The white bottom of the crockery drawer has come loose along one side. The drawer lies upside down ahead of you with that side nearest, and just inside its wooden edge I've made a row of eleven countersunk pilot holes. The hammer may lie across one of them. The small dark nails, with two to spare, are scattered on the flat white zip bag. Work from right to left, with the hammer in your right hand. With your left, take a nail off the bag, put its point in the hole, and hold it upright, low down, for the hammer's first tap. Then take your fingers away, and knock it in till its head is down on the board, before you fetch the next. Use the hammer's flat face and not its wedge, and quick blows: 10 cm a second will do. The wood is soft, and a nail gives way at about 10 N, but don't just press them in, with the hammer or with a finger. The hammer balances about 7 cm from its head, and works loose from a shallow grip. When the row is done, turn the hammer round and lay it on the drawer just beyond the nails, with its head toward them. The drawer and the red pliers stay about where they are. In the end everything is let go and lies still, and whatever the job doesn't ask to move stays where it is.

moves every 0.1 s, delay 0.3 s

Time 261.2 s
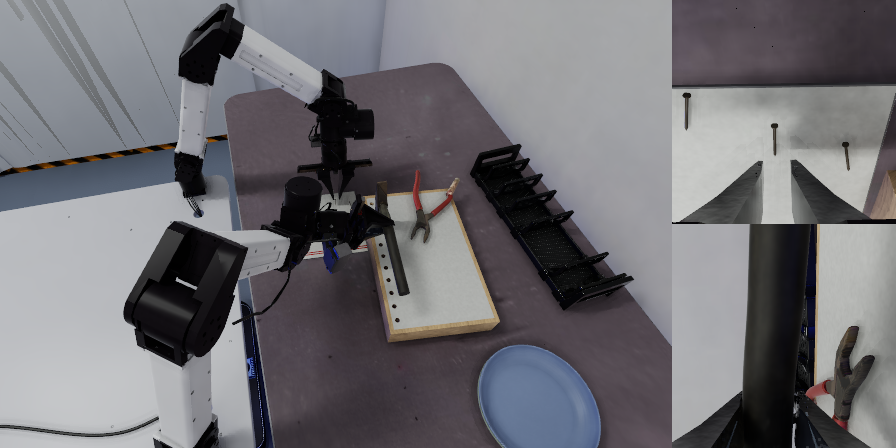C556 R526648348597519514480598504021 L498675387502594465599502514012

L500506500
L501512500
L499515500
L496514501
L497508501
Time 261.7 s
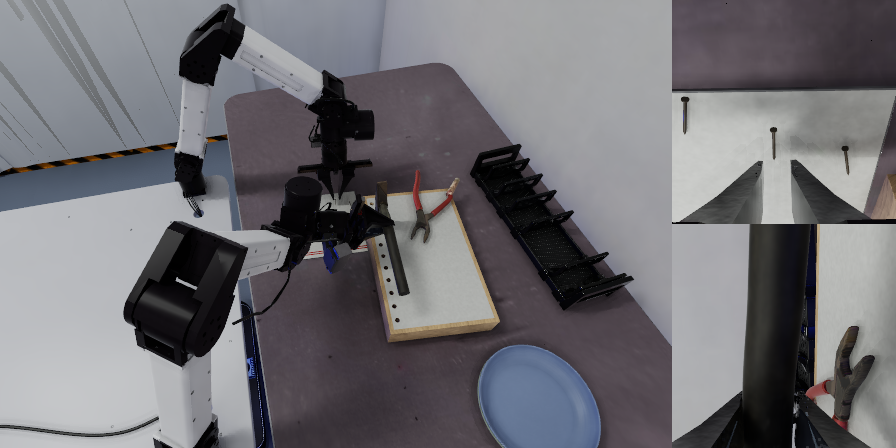C556 R526648348597519514480598504021 L498677387502594465599503514012

L499504501
L499505501501501501488
L499504501501501501488
L498505501
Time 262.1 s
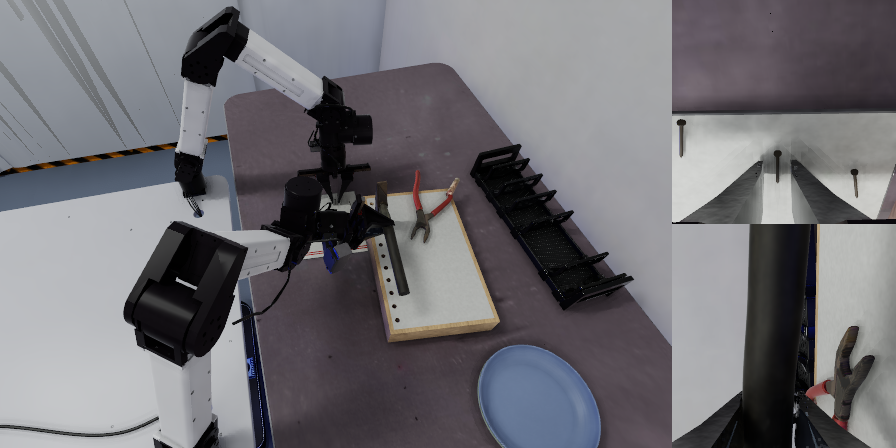C556 R526648348597519514480598504021 L498679387503594465599502514012

L498505501
L499504501
L498504501
L501492500503504497500
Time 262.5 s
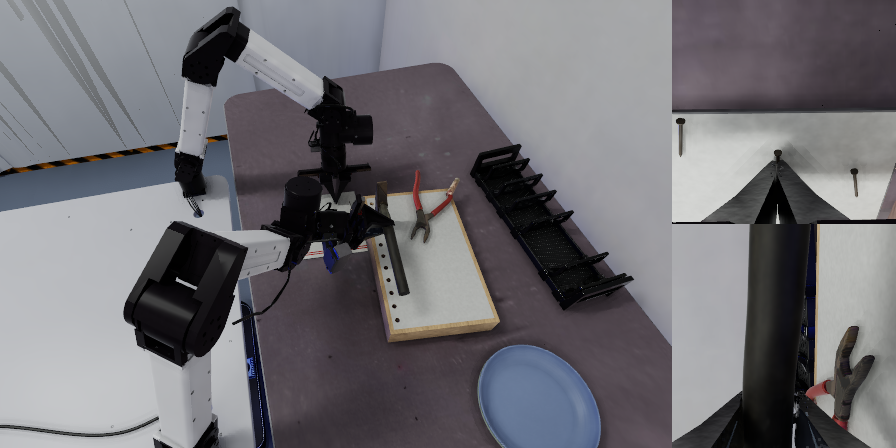C556 R526648348597519514480598504021 L498679387503593464599503514000

L504479499505508493500
L505478498506512489500
L505482497506515486500
L503490497507516486500
L503491496507517486500
L505491496507517485500
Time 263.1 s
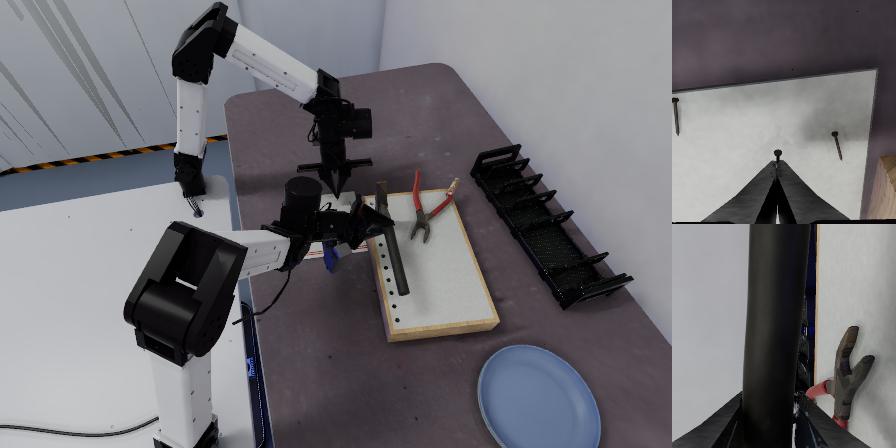C556 R526648348597519514480598504021 L499674387508595470600493504000

L506491496507517484500
L506492496507517484500
L507491495507517484500
L507491495507517484500
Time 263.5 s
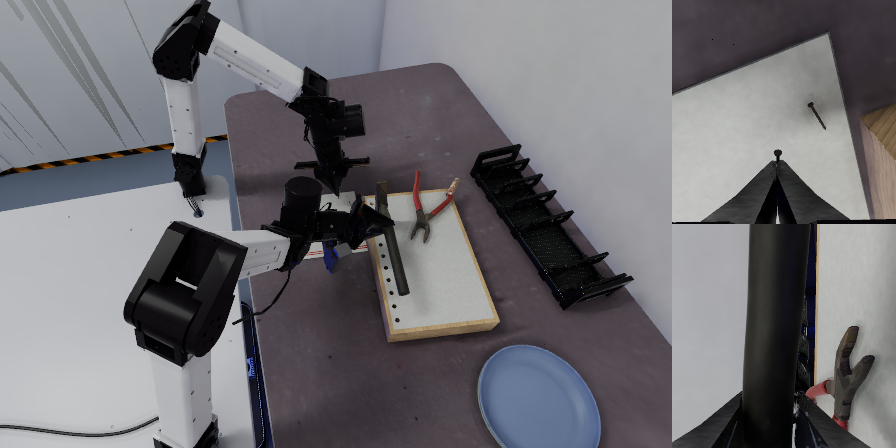C556 R526648348597519514480598504021 L500670385520595476595475480000

L507491495507517484500
L508491494507517484500
L508491494507517484500
L508491493507517484500
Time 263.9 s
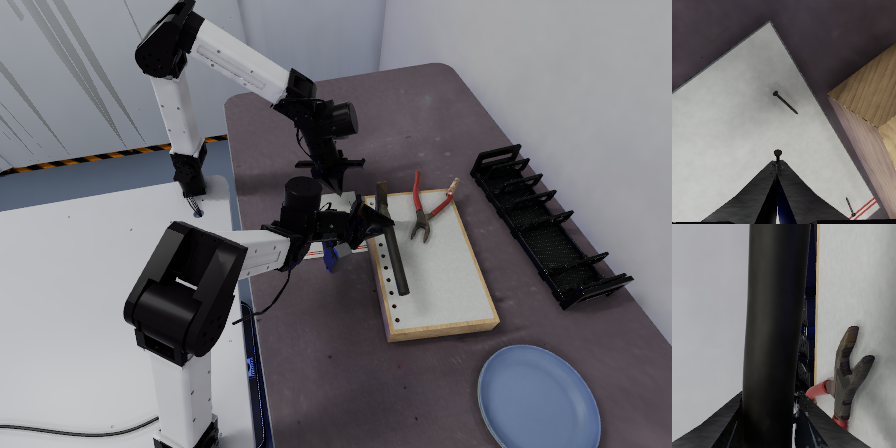C556 R526648348597519514480598504021 L501668384531593479585463462000

L509491493507517484500
L509491493507517483500
L509491493507517483500
L509490492507518483500
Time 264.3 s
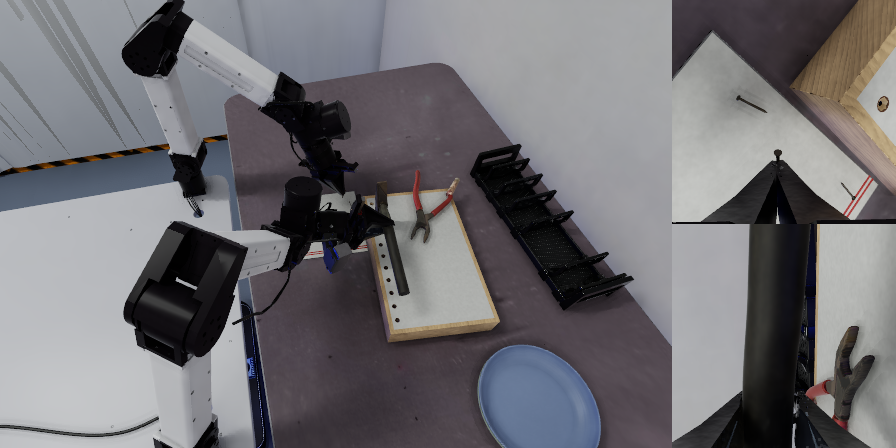C556 R526648348597519514480598504021 L502666382543588479568453443000

L509490491507518483500
L509490490507518483500
L509490490506518483500
L509490489506518482500
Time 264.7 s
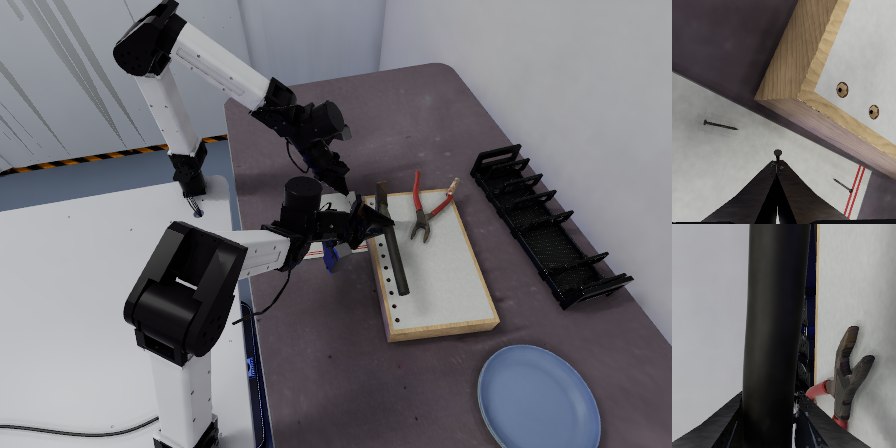C556 R526648348597519514480598504021 L504665381555580478543449425000

L509490489506518482500
L509490490506518482500
L509489490506518482500
L508491490507518483500
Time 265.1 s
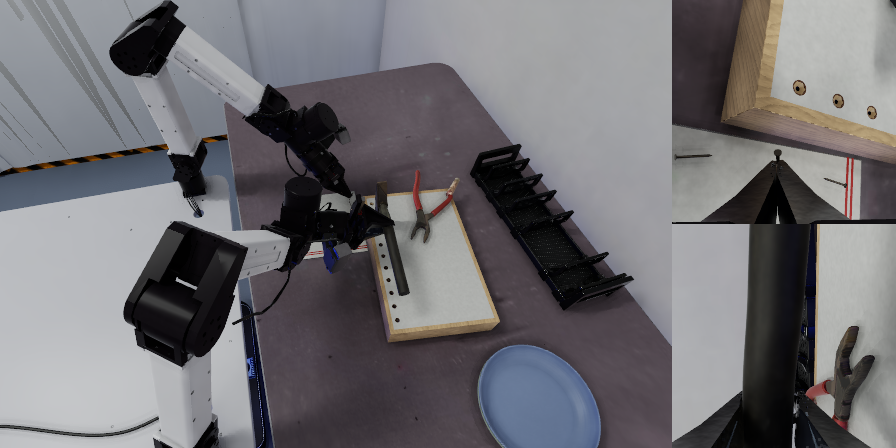C556 R526648348597519514480598504021 L506664379563573473522450416000

L508491490507519483500
L508491490506519483500
L507491490506519482500
L506491489506518482500
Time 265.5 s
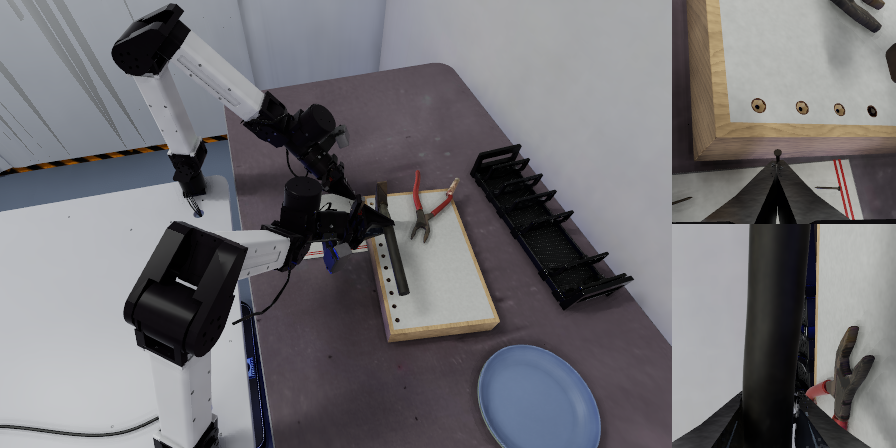C556 R526648348597519514480598504021 L508663376569563465492458410000

L506491489507518482500
L506491489507519482500
L506492489506519482500
L505493489506519482500
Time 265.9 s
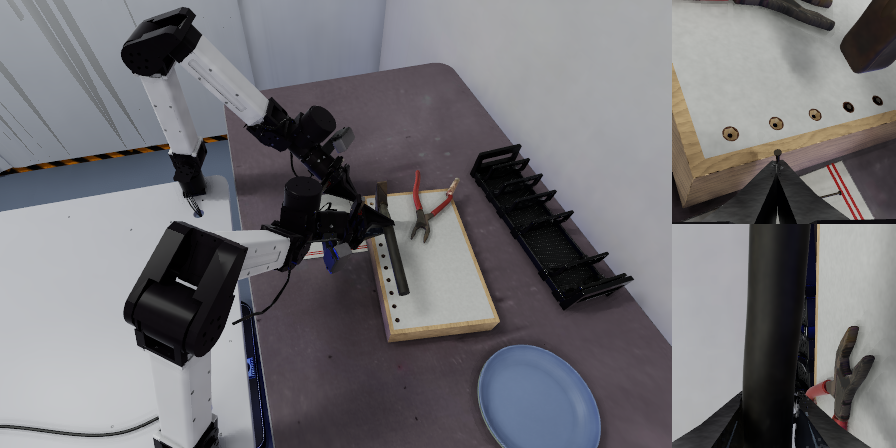C556 R526648348597519514480598504021 L510663374571555456470467410000

L505492489506518482500
L506492489507518482500
L507492488507519481500
L508493487504514486500
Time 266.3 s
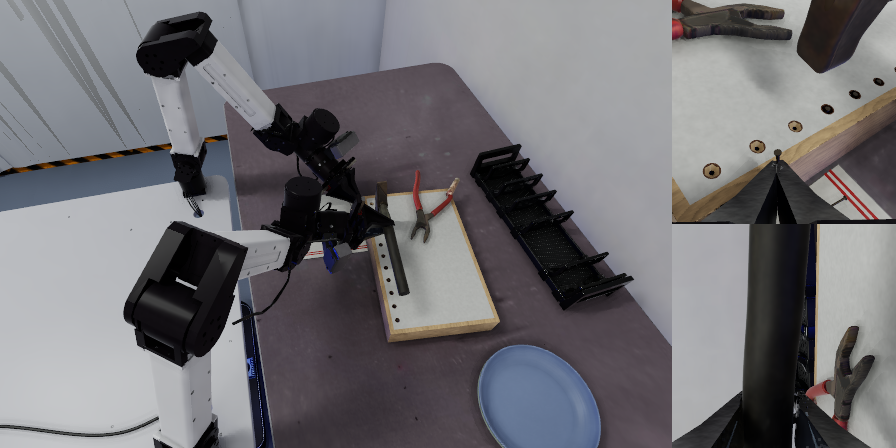C556 R526648348597519514480598504021 L512663371570546445445484418000

L508494487501508491500
L508494488500504495500
L507494489499503496500
L506495491499503496500
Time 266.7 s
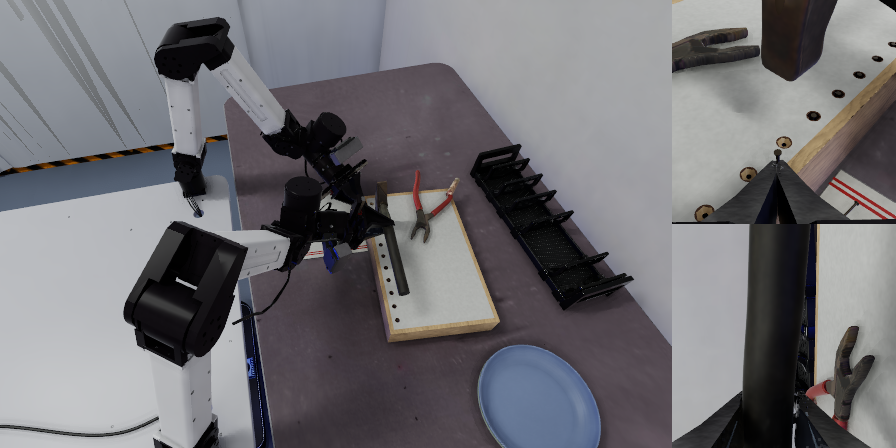C556 R526648348597519514480598504021 L515664368567540438433497426000

L506496492499503497500
L506495491499502497500
L505495492499502497500
L503494494499502497500
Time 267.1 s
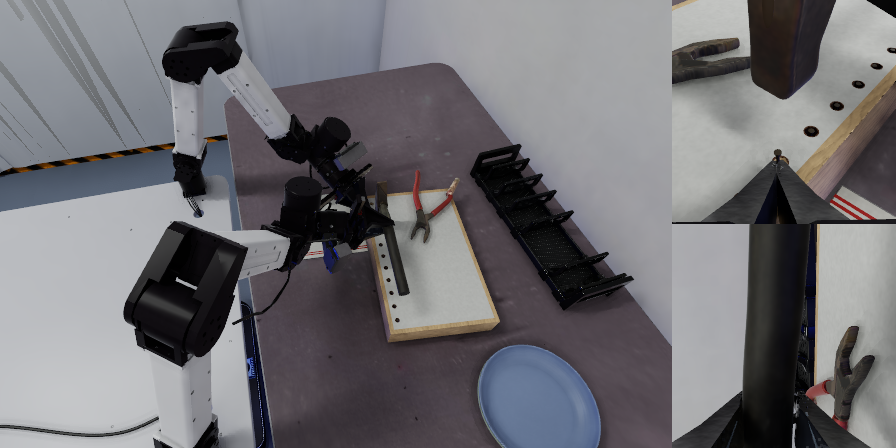C556 R526648348597519514480598504021 L517665366566540437432498427000

L502493496499502497500
L501493496499502497500
L501493496499502497500
L501493496499502497500
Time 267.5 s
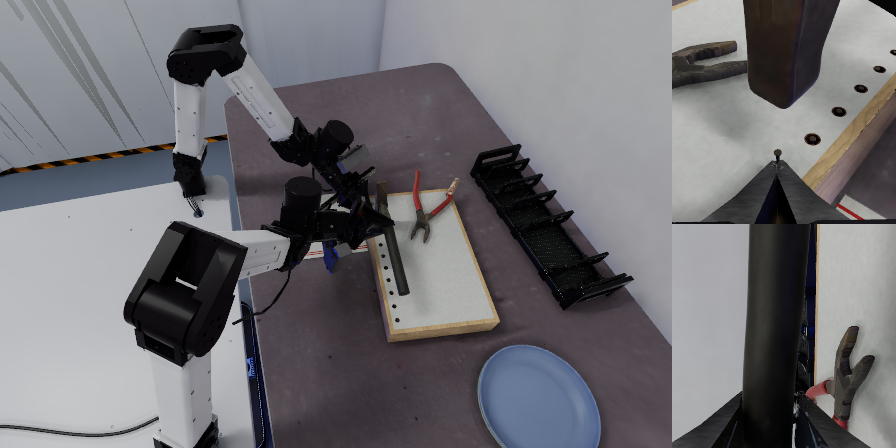C556 R526648348597519514480598504021 L518665364566540437431498427000

L501494496499502497500
L500495497
L499497497
L499498498
hold
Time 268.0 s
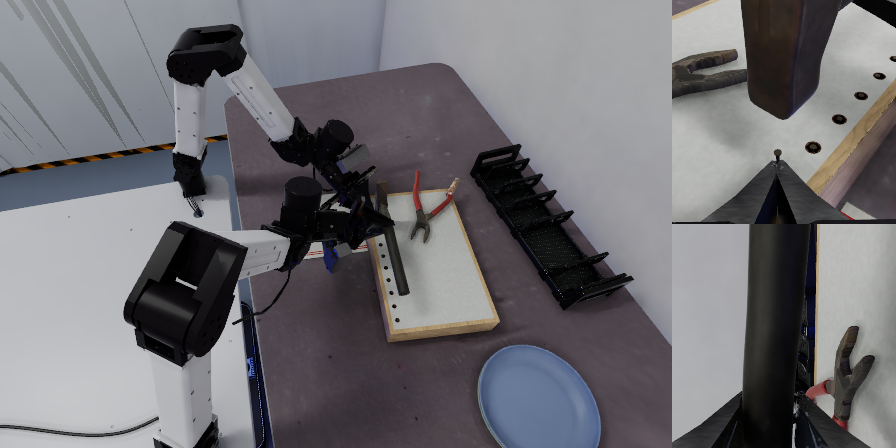C556 R526648348597519514480598504021 L519664364567538436431499428000

hold
hold
L500502500
R500501500 L500504500
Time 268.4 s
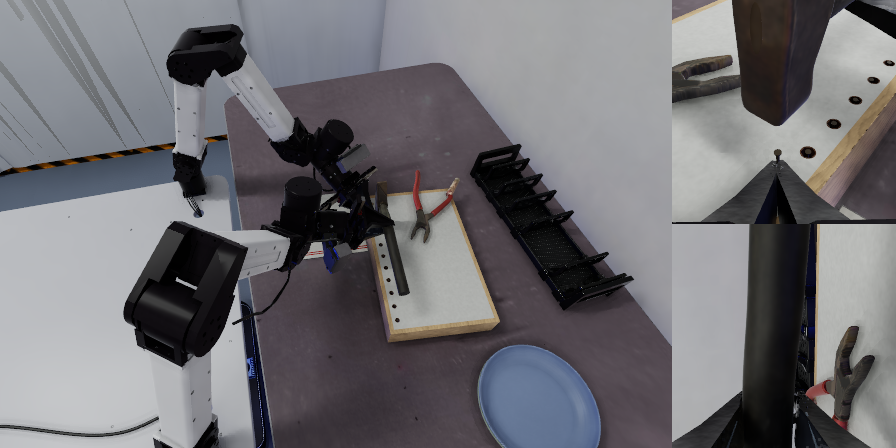C556 R526648348597519514480598504021 L519664363566537435430499428000

R500502500 L499506500
R500502500 L499508501
R500502500 L498509501
L497509501
L499507501
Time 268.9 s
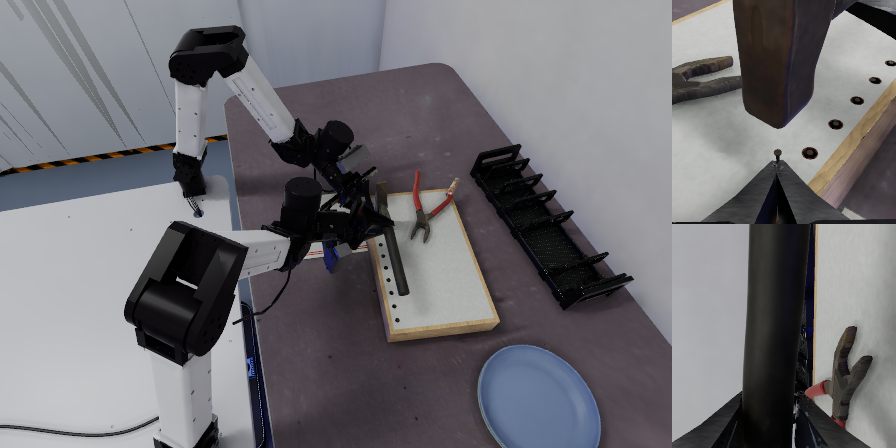C556 R526648348597520513480598504021 L519664363567537435430500429000

L500506500
L500505501
L499505501
L499504501
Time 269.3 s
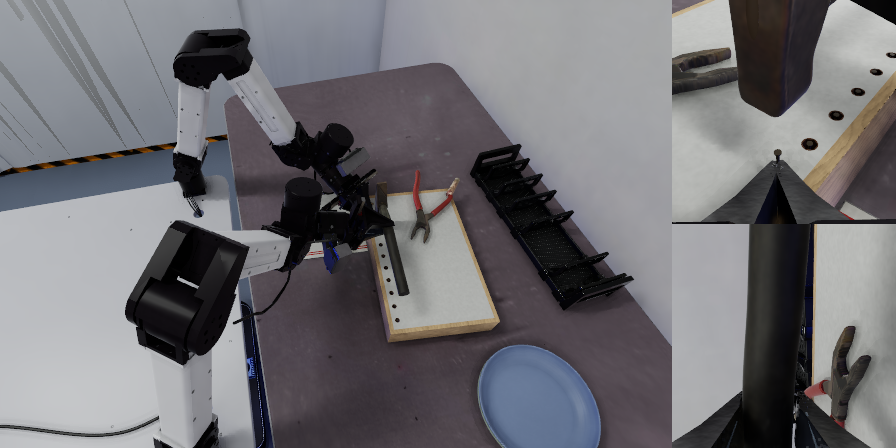C556 R526648348597519514480598504021 L519666363567536435430500429000

L499504501
L499504501
L499503501
L499503501
L499503501
L499503501
L499502501
L499502501
L499502501
L499502501
L499502501
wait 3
R500515500 L500501500
R500530500
R500539499
R501525500
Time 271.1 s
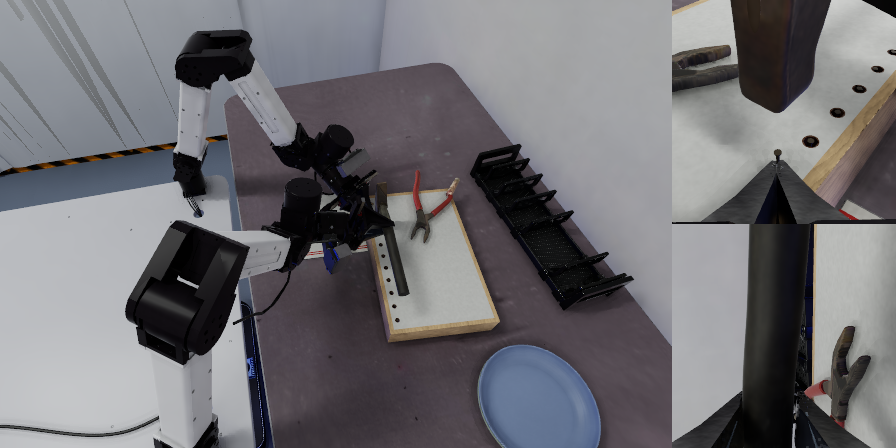C556 R526650348597519514480598505021 L519667363566536435430500429000

R500521499496499502490
R499504498493498503490
R498488498492498503490
R498476499492498503490
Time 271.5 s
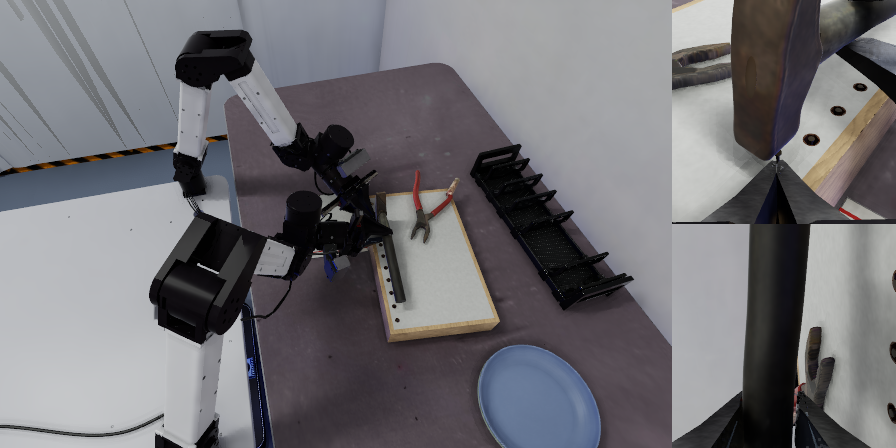C556 R526656349598516513483598512021 L519667363566537435430500429000

R497478502497499501490 L500499499500500500514
R496485507 L500498500500500500512
R496496505 L497494505500500500508
R498498502 L495490510
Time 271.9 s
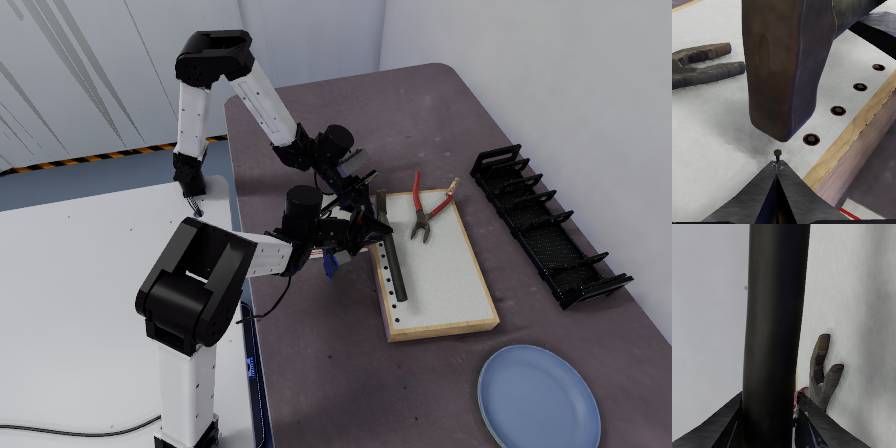C556 R526652348597519513480598505021 L519667363566537435430500429002

R502498501 L490488516
R504498502 L487485518500501496500
R502513500 L493486510500502495500
R498528498 L500489500500502495500
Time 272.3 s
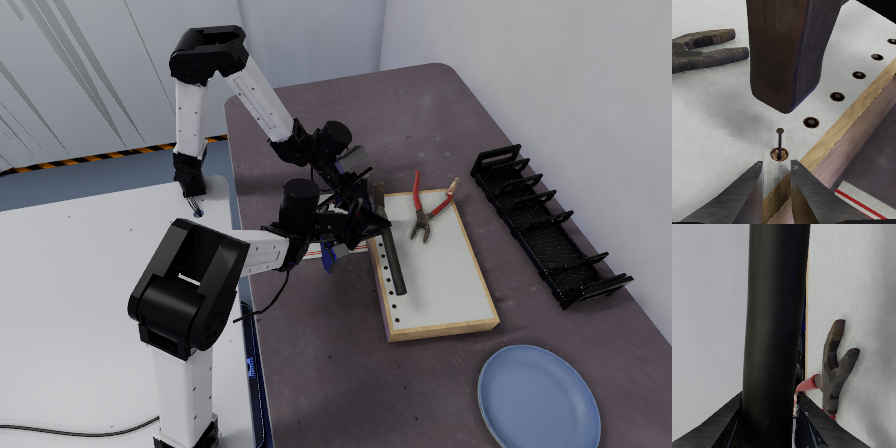C556 R525650349597520514480598504021 L516667367566540436431497428012

R496537497 L502491496499502496500
R499507500 L502490496499502495500
R501485501496499502490 L502490496499502495500
R502475502494498503490 L503489496499502495500
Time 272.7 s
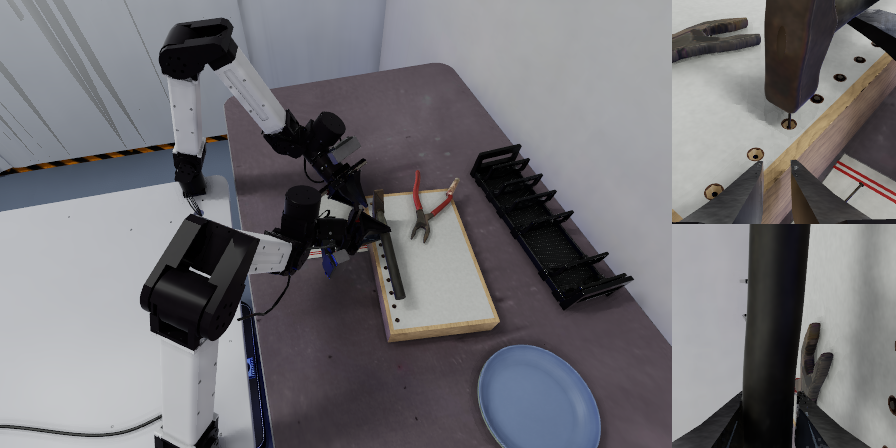C556 R525656349598517513482598509021 L513666371566540437432497427012

R501494502 L503492497500502496500
R498520500 L502495498
R495539498 L502496499
R498510500 L502497499
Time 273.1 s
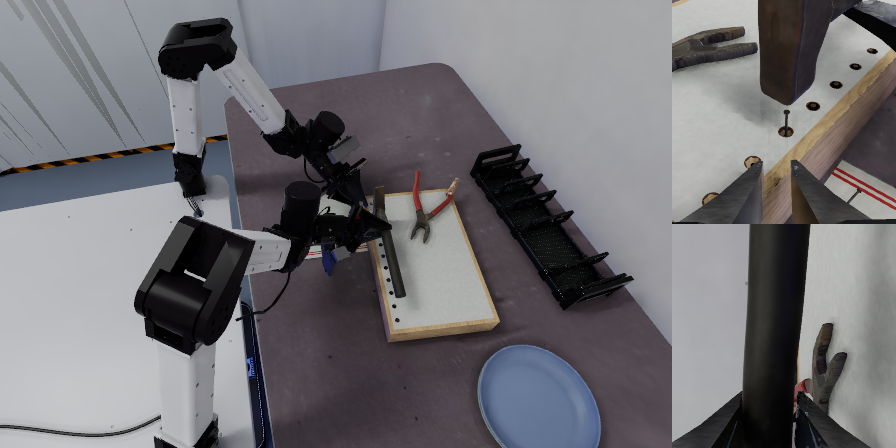C556 R525651349597519513480598505021 L513664370566539436431498428012

R501485502496499501490 L501498500
R503475503495498502490
R501494502
R498519500
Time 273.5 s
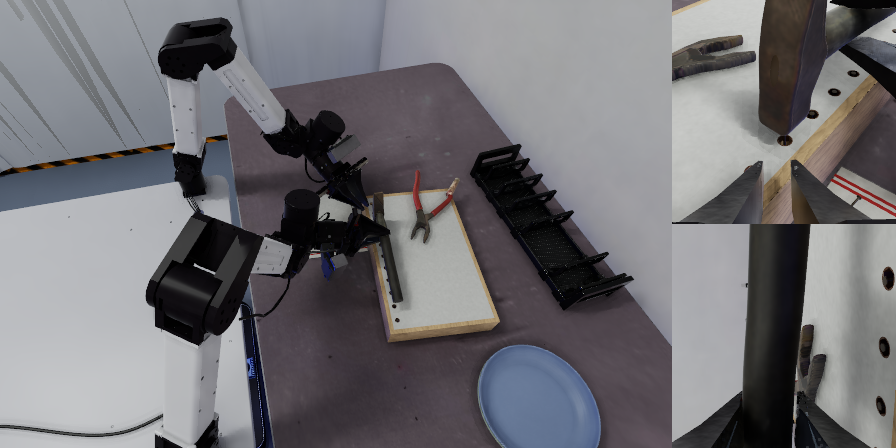C556 R525656349597519513480598505021 L514663370566537435430500428012

R495538498
R498510500
R501485502496499501490
R503474503495499502490
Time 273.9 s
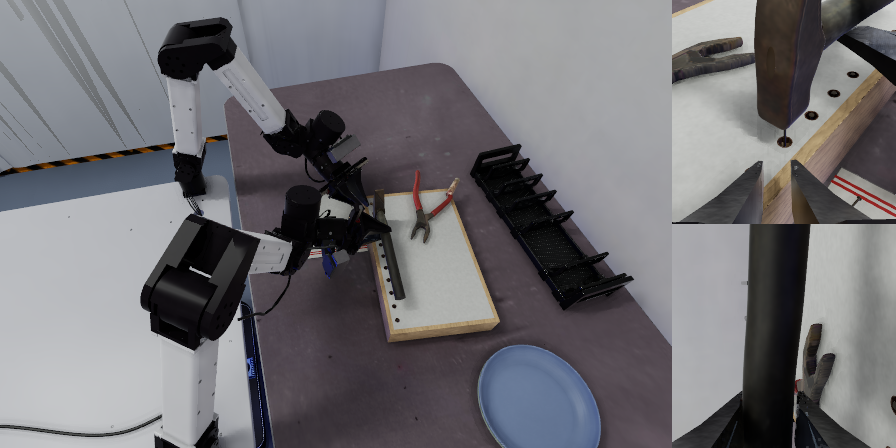C556 R525657349598518513481598508021 L514663370566537435430500428012

R501493502
R498519500
R495539497
R498511499
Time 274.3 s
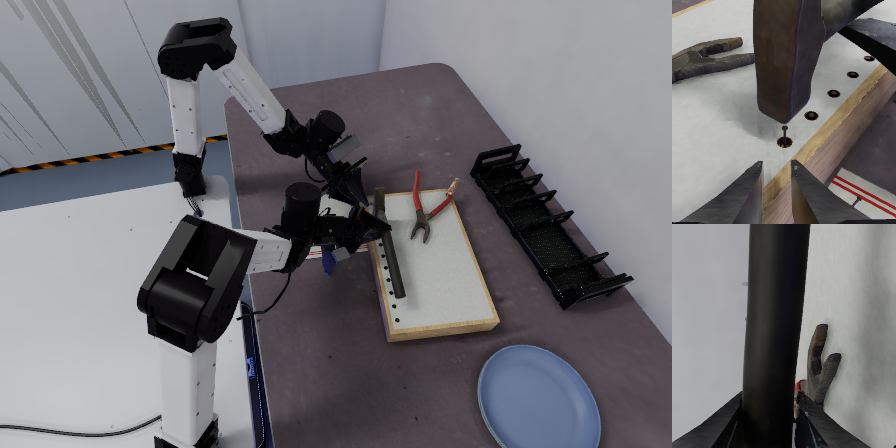C556 R525652349597519513480598505021 L514663370566537435430500429012

R501484502497498501490
R503474503495498502490
R501493502
R498520500
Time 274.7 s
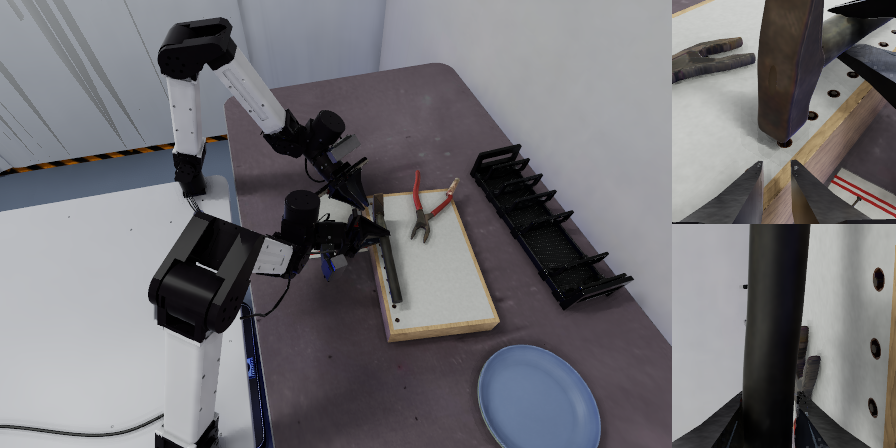C556 R525657349597519513480598505021 L514663370566537435430500429012

R495539498
R498510500
R501484502497498501490
R502474502495498502490
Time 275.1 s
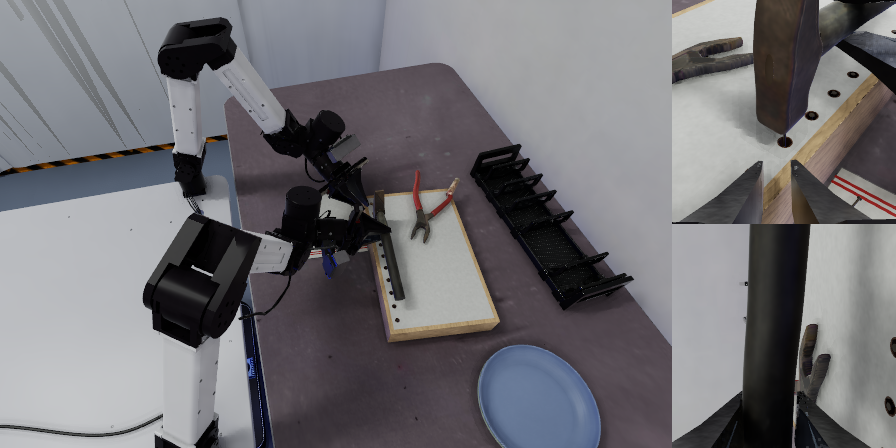C556 R525657349597519513481598507021 L514663370566537435430500428012

R501493502
R498519500
R496538498
R498510499
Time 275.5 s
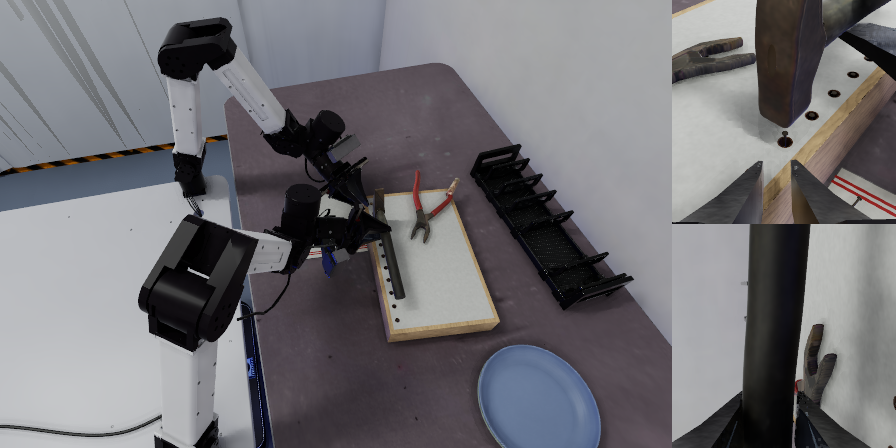C556 R525652349597519513480598506021 L514663370566537435430500428012

R501484501497498501490
R503473502496498502490
R502493501
R498520500
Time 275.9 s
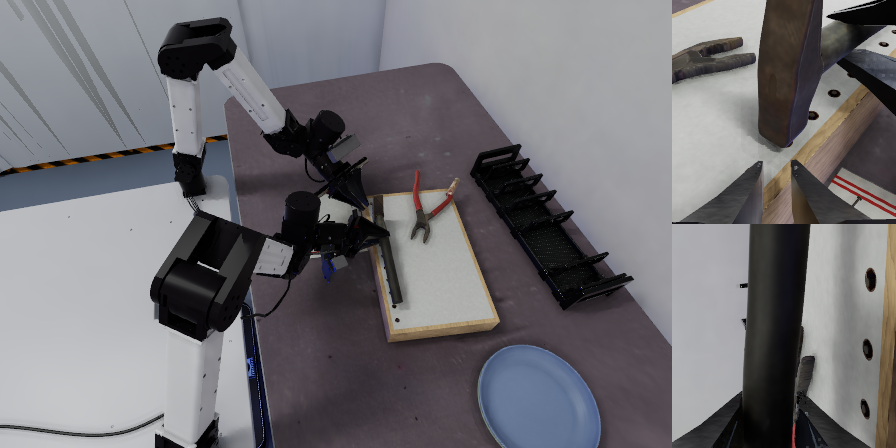C556 R525657349597519513480598505021 L514663370566537435430500428012

R495539498
R498510500
R501484502497499501490
R503473503495499501490
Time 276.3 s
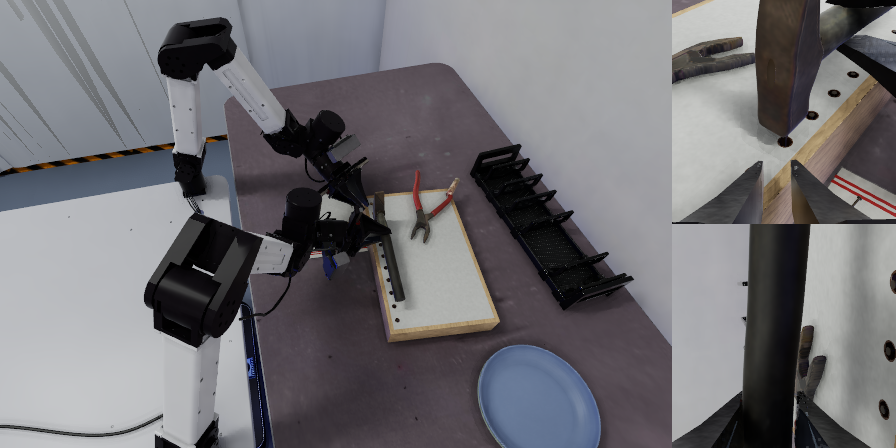C556 R525659349597518513481598508021 L514663370566537435430500428012

R501492502
R498519499
R496536497
R496525498
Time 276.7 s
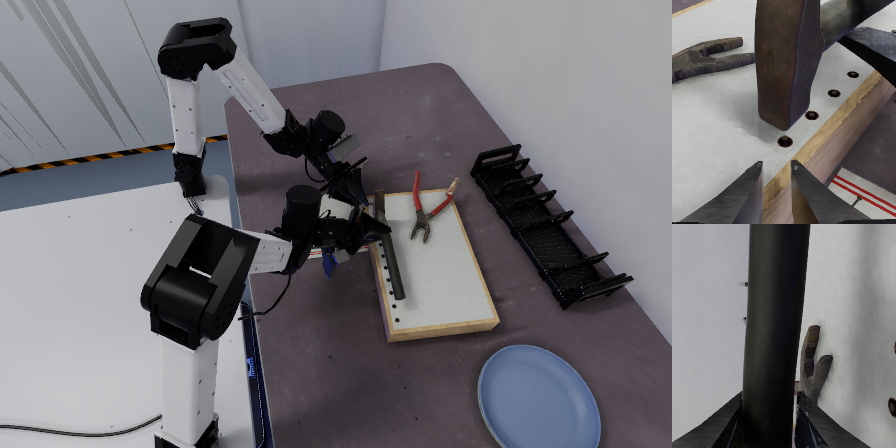C556 R525654349597519513480598505021 L514663370566537435430500428012

R498505500497498501490
R499497501495498503490
R500493501495498503490
R501490502497499501490
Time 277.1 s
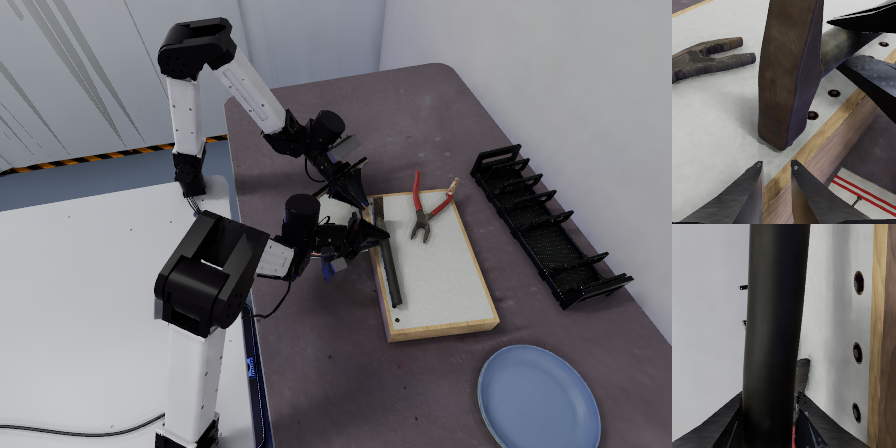C556 R525659349598517512482598509021 L514663370566537435430500428012

R502488502
R502487502
R502488502
R502489502
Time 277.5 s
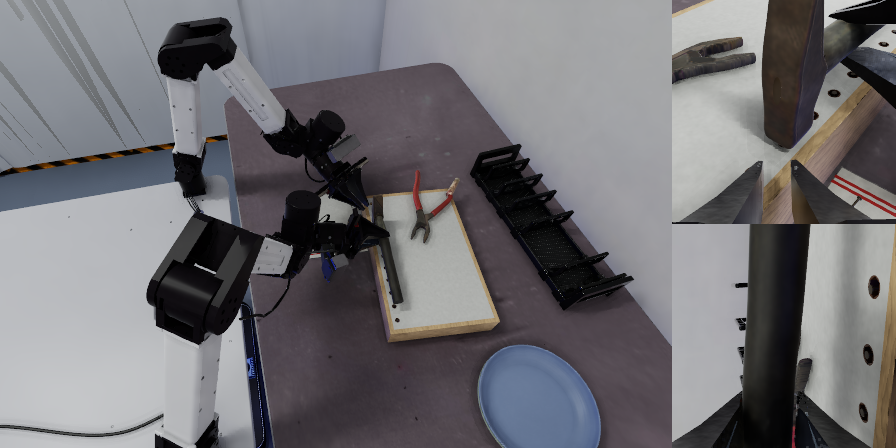C556 R525657349597519513480598504021 L514663370566537435430500428012

R502489502
R502489501
R502492501
R501495502
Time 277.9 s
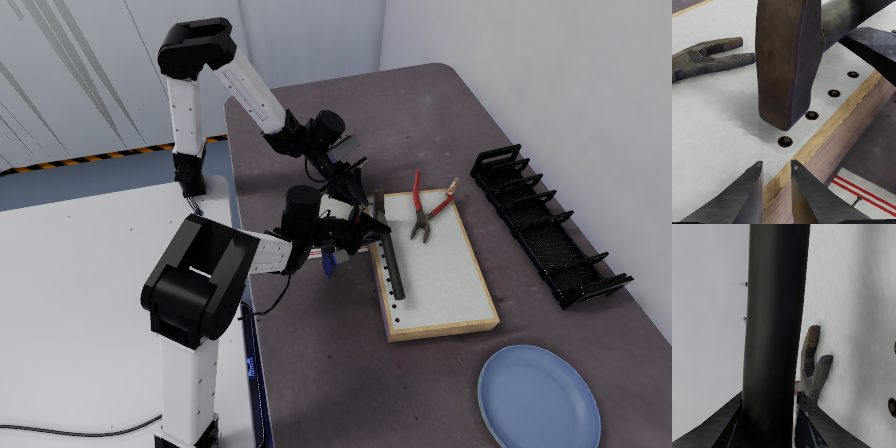C556 R525654349597519513480598504021 L514663370566537435430500428012

R501497502
R501497502
R501497502
R501497502
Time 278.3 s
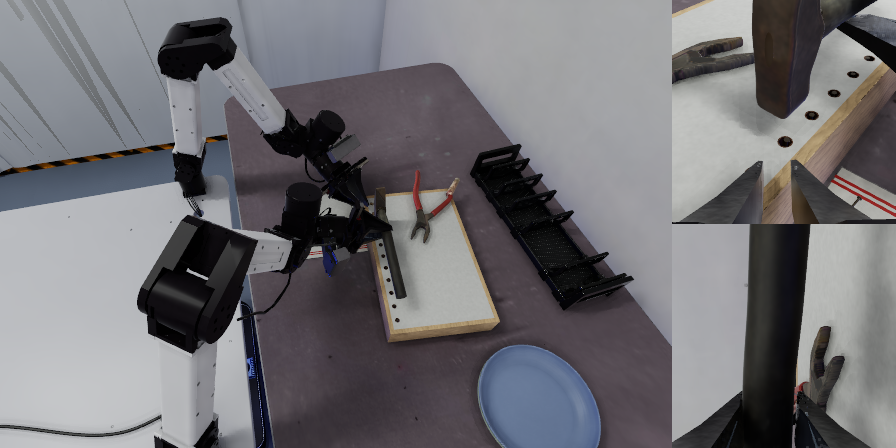C556 R525653349597519512480598504021 L514663370566537435430500428012

R500497501
R500498501
hold
hold
hold
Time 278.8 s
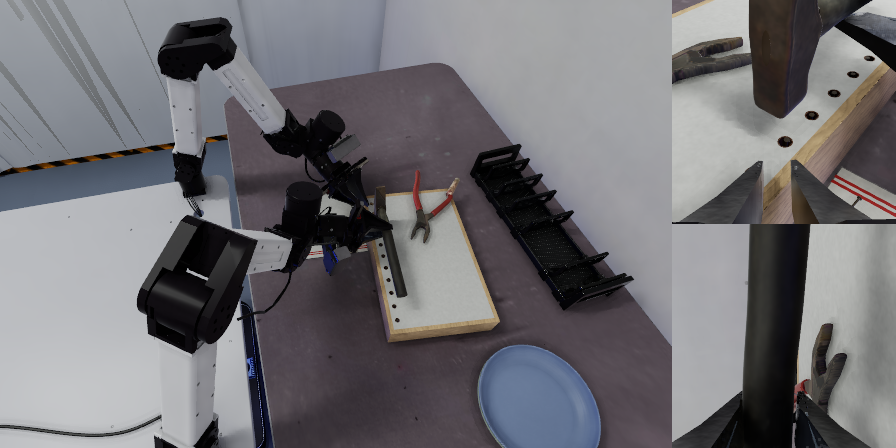C556 R526653349597519513480598504021 L514663370566537435430500428012

hold
R498515499
R497529497
R495540496
R498506498
R501471500
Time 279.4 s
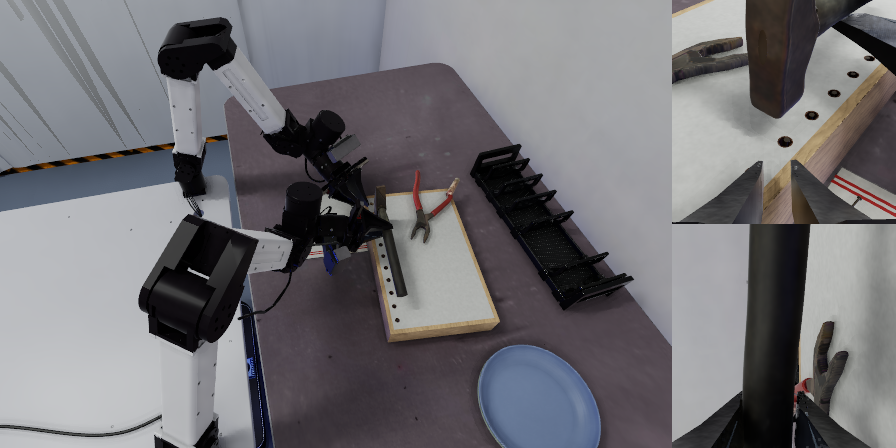C556 R525656349597519513480598505021 L514663370566537435430500428012

R500491499497499501490
R498518499
R496541497
R496531497
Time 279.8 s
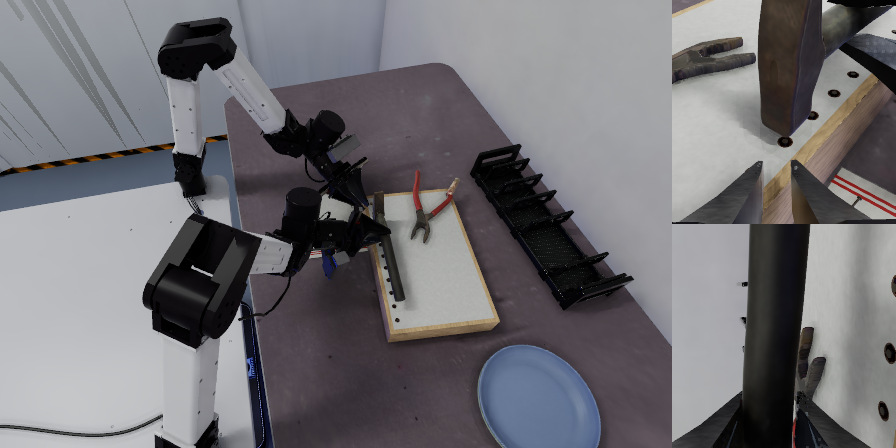C556 R526652349597518513481598507021 L514663370566537435430500428012

R499493500
R501470500496499502490
R501475500497499502490
R501488501
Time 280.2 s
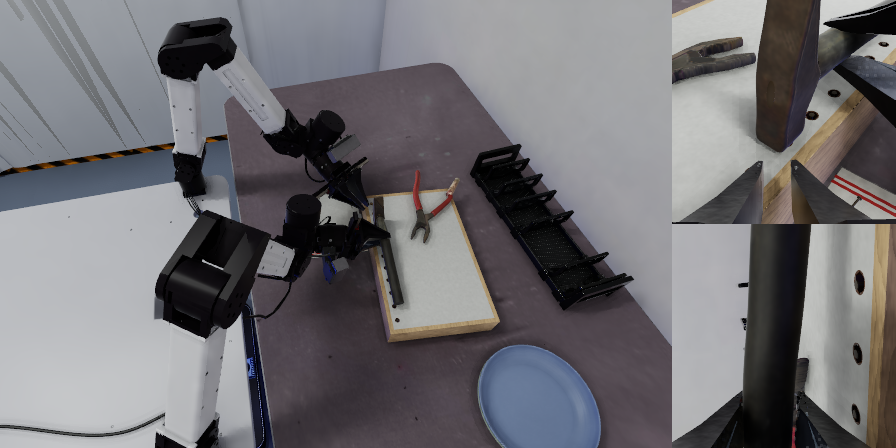C556 R525659349597518513481598507021 L514663370566537435430500428012

R499506499
R499507499
R499505499
R499505499
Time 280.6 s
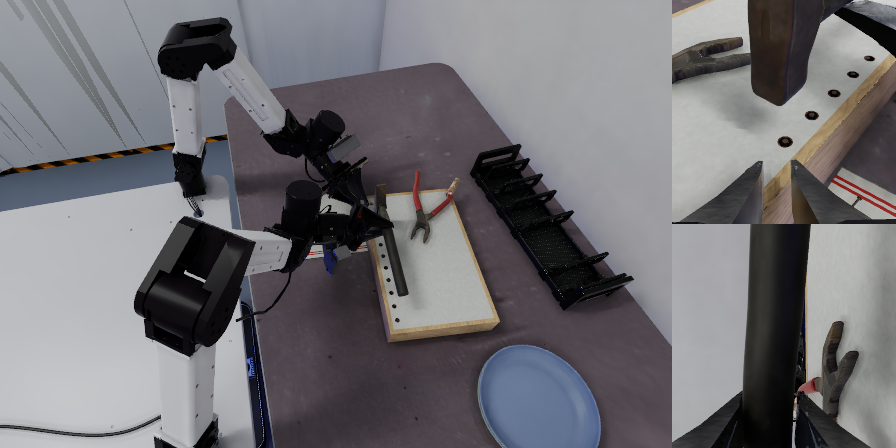C556 R526651349597519514480598505021 L514663370566537435430500428012

R499504499
R500503500
hold
hold
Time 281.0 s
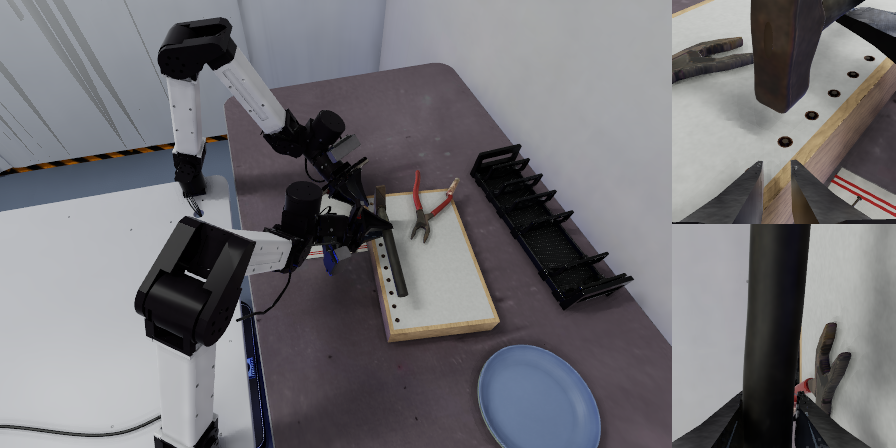C556 R525652349597520514480598504021 L514663370566537435430500428012

hold
hold
R500496504 L493499503499495506500
R499492508 L485498506498491512500
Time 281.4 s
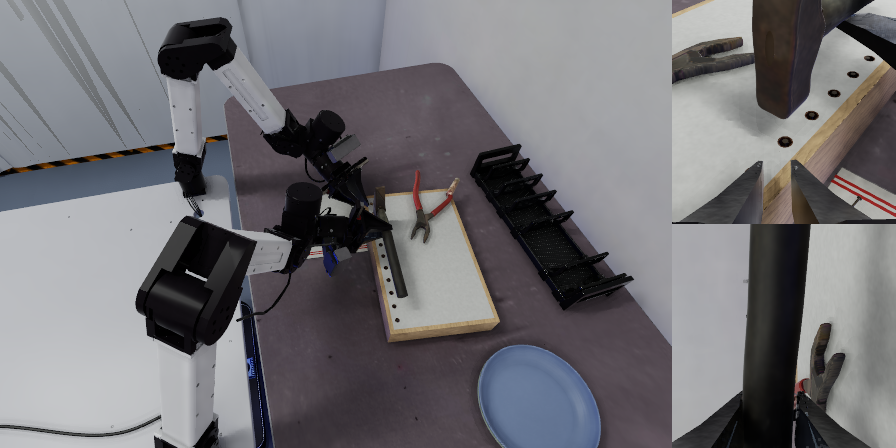C556 R525653349597520514479598504021 L514663370566537435430500428012

R499489510 L484501507498487517500
R498489511 L485505507498486519500
R499490510 L486506507498485519500
R499490509 L486506507498485519500
R499494505 L486506507498485519500
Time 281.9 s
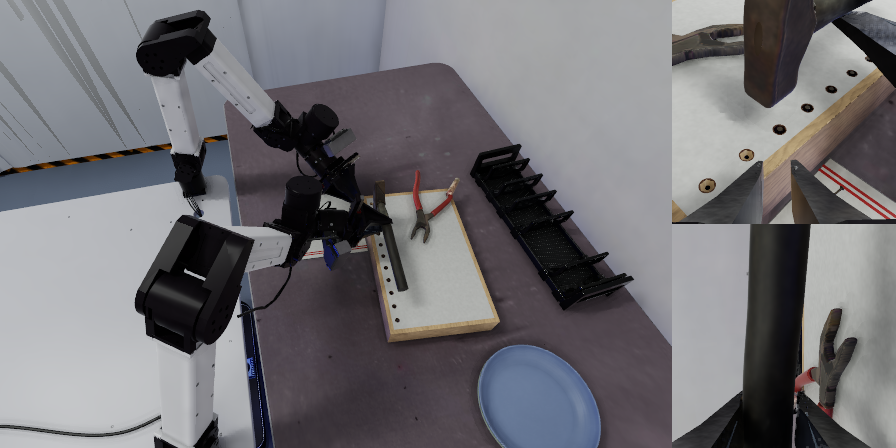C556 R525650353597520515479598504021 L509661372568547443441488420012

R499497501 L486505507498485519500
L487503507498485518500
R500498499 L487503507499485518500
L486504508499485518500
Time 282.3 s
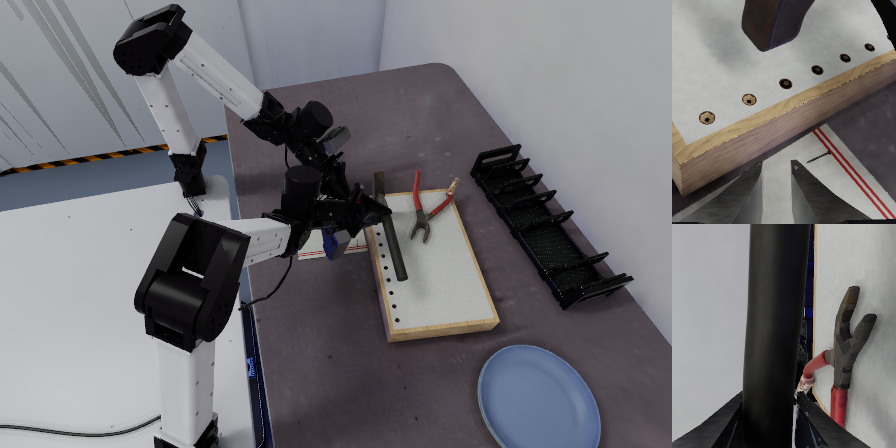C556 R525648355597520515479598504021 L504662374564561453460475412012

L486504508498485518500
L486504508498485518500
L485503507499485518500
L485503507499485518500
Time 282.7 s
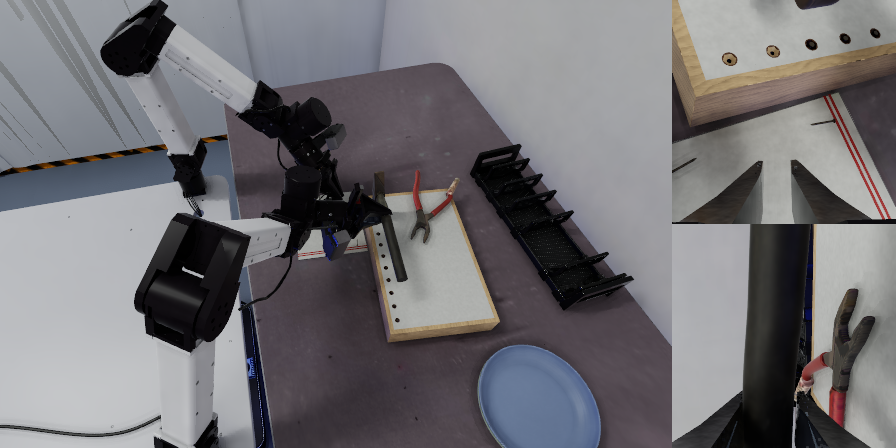C556 R525648355597520514479598504021 L499663377557573463482467407012

L485503508499485517500
L486504508499485517500
L486505507499486518500
L486505507499486518500
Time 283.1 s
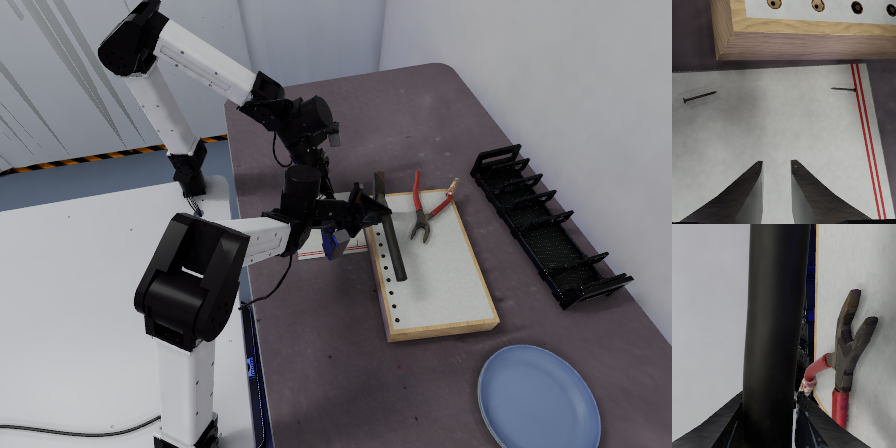C556 R525648355597520514479598504021 L494663379547583469504463407012

L485505507499485518500
L486505507500485517500
L486505508500485517500
L487505508500485517500
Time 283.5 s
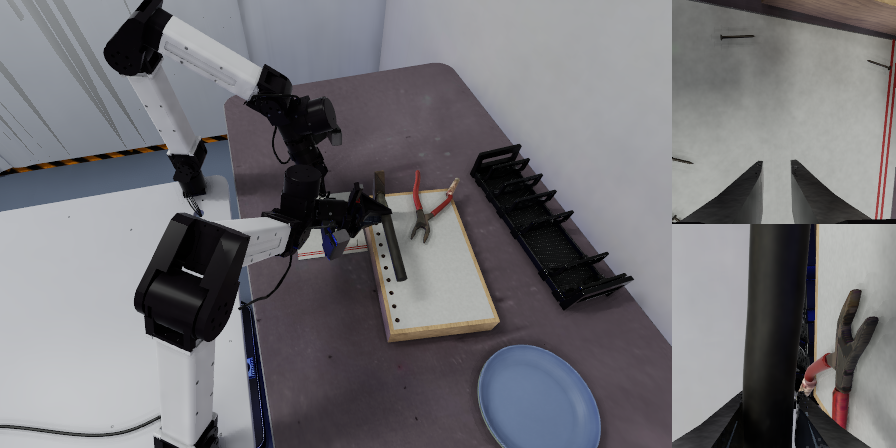C556 R525648355597520514479598504021 L489665380530592474530465411012

L487506508500485518500
L488506507500485518500
L488506507500485518500
L488506506500485518500
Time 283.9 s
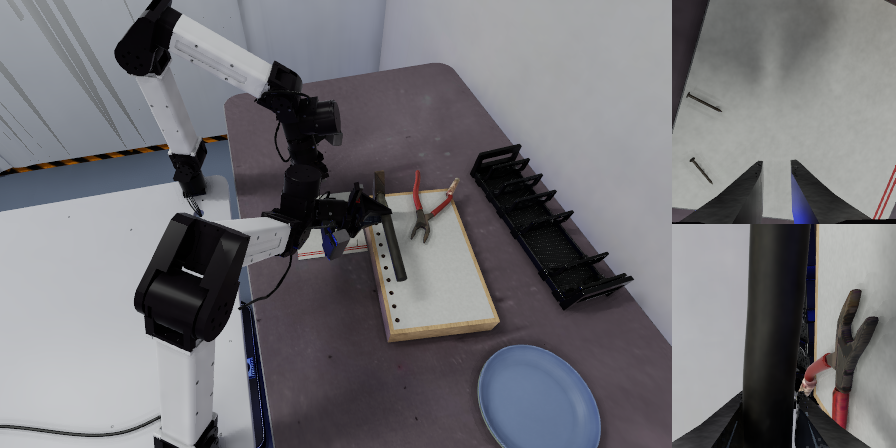C556 R525648355597520514479598504021 L485666382514596476552472419012

L488507505500486518500
L489507504499486518500
L490507504499486518500
L491508503500489514500
